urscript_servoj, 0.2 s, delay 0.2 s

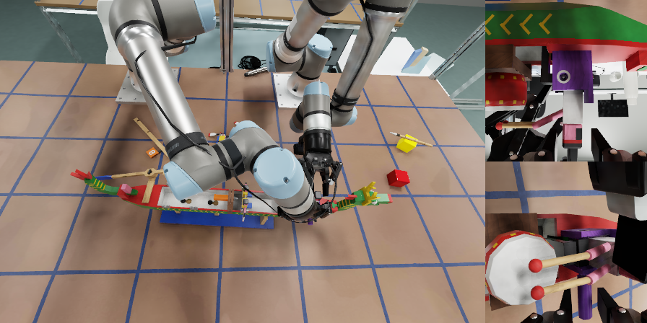R joints 117 -38 52 -121 -66 -145, 672 244 144, 3 49 -87, 6 87 49, 27. L joints -84 -122 -134 61 79 182, 618 261 198, 96 -7 -27, 7 100 -1, 33. Camera 816 17 706, -50 7 -86, 2 100 6
servoj([2.0502, -0.6636, 0.9147, -2.1059, -1.1501, -2.5347]) # right
rq_move(178) # right
servoj([-1.4585, -2.1321, -2.3456, 1.0661, 1.3808, 3.1744]) # left
rq_move(159) # left

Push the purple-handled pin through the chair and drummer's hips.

servoj([2.0485, -0.6738, 0.9234, -2.1065, -1.1508, -2.5365]) # right
rq_move(180) # right
servoj([-1.4566, -2.1224, -2.3600, 1.0708, 1.3789, 3.1750]) # left
